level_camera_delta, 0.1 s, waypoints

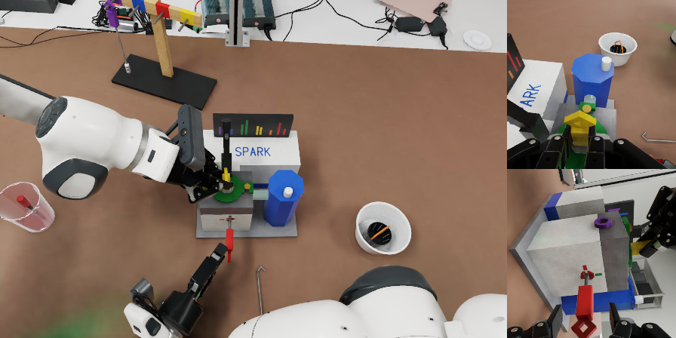R -20 761 223, 51 6 86, 12 -99 0, 57. L -14 659 343, 77 63 8, 14 -4 -99, 20. Camera 848, 6 87 49, 100 -7 0

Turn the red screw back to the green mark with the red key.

R508503522499500488499 L496510499501499502480
